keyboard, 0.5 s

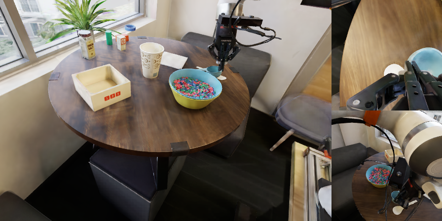R 254 333 633, 6 92 -39, -100 4 -5, 4. Camera 392, 7 67 73, 99 -10 0

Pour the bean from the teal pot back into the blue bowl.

> f16 x4
